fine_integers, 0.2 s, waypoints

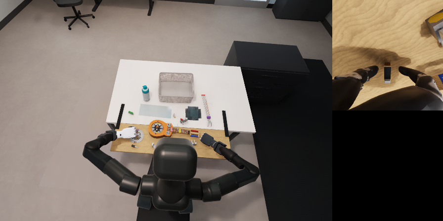R 407 -273 16, 22 -11 -97, 46 89 0, 29, tips -17 93 168, -16 146 178, -33 104 137, -39 104 115, -53 104 115. L 404 303 59, 25 -19 -95, -5 -98 19, 40, tips 42 104 149, 42 168 146, 50 116 106, 63 116 91, 86 113 82. Camera -88 29 1286, 52 3 -86, 8 -100 2
40681,-27298,1607,6797,28121,-827,2924,-1656,9314,16751,-1583,14623,17768,-3339,10441,13673,-3892,10423,11529,-5346,10394,11470,40389,30315,5857,29232,-307,3783,3952,4168,10400,14892,4196,16802,14595,4988,11632,10634,6259,11565,9112,8562,11332,8204

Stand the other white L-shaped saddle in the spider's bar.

40681,-27298,1607,6797,28121,-827,0,-1598,9930,16543,-1500,13471,17502,-3339,10440,13672,-3892,10423,11528,-5346,10394,11470,40385,30298,5860,29220,-300,3783,4432,4169,10454,14877,4191,16734,14593,4988,11632,10633,6259,11565,9111,8558,11333,8197
